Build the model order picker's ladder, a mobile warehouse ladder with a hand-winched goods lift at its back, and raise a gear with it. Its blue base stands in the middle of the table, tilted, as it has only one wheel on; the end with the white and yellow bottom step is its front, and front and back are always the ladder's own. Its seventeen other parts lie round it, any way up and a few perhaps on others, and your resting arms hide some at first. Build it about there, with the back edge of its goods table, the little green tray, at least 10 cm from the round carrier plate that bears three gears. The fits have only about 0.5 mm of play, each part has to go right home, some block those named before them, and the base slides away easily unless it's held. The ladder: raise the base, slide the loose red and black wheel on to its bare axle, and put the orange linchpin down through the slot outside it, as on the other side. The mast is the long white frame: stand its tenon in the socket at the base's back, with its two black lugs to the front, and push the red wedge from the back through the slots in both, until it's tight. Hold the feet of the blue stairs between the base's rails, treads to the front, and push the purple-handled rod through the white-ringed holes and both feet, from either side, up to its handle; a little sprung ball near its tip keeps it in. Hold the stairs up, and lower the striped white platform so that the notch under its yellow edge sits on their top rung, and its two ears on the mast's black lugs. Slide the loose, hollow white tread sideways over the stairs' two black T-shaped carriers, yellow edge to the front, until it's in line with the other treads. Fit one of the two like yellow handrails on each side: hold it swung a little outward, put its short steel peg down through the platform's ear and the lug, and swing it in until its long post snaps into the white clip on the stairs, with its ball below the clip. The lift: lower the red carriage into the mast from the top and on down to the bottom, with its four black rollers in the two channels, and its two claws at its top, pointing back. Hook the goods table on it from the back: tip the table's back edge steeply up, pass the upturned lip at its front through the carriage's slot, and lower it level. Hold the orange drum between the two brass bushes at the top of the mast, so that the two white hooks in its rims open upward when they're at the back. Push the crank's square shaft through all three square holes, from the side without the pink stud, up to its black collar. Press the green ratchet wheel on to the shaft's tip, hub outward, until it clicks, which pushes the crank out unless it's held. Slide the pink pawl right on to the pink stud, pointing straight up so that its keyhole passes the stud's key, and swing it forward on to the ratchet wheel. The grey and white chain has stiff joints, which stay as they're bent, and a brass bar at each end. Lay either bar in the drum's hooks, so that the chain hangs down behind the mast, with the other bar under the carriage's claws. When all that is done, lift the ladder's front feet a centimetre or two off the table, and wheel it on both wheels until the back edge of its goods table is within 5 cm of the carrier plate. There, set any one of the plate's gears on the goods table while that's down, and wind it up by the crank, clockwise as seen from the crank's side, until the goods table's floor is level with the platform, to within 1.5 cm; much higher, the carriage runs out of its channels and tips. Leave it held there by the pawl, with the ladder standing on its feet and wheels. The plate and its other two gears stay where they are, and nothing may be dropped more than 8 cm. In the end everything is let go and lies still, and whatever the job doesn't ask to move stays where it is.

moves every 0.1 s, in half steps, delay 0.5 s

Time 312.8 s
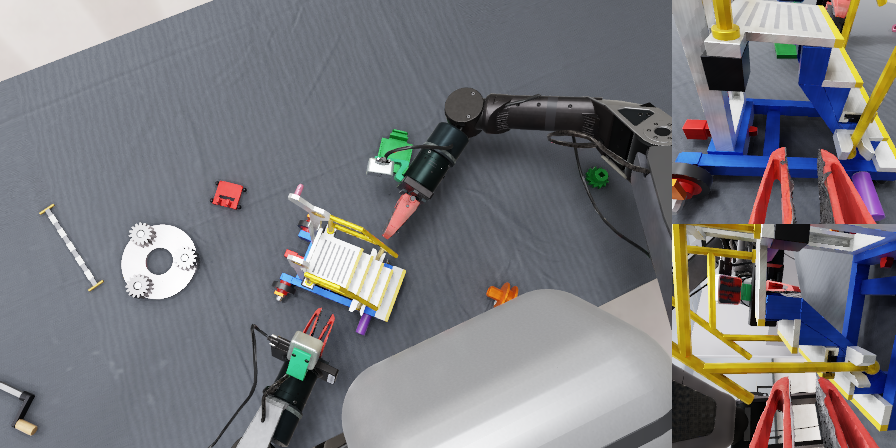C576 R519702299444519419500597523016 L492709268539533586592496460014

R505476537512510503513 L472502513495500506515
R503474537513510506513 L471504515495498506515
R504474535513510506507 L470502517495498506508
R506474536511510505500 L470502517495498506500
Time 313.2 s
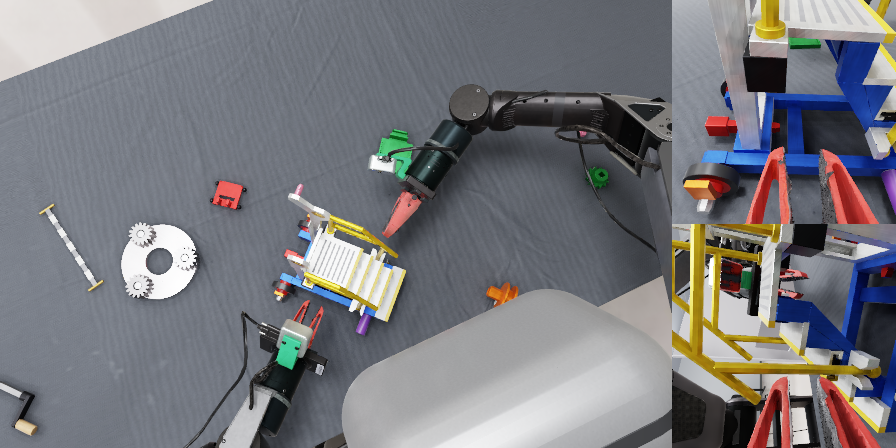C576 R518700299442522421497596529016 L487710271537538585592498461015

R506474536512510503500 L468504516495498506500
R504476535514510504500 L468504516495498506500
R504474535513510506500 L468504516494500508500
R504474535511510505500 L472502513495500506500
